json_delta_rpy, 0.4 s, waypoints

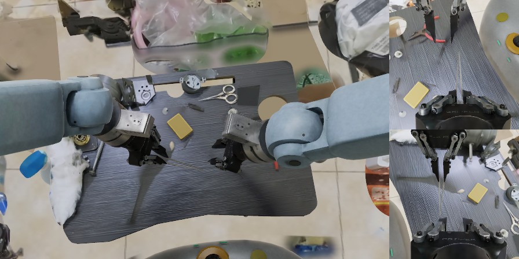R 352 -33 117, 16 39 -91, 93 -37 0, 30. L 360 71 89, -16 -39 -91, -93 37 0, 12. Camera 117 35 1126, 28 -3 -96, -12 -99 0

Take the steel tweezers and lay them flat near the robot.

{"right": {"position": {"x": -3.4, "y": -3.4, "z": 4.8}, "rotation": {"roll": -0.1, "pitch": 0.2, "yaw": 0.0}}, "left": {"position": {"x": -34.7, "y": 95.0, "z": -16.5}, "rotation": {"roll": -0.3, "pitch": -0.4, "yaw": -0.3}, "grip": 0.00}}
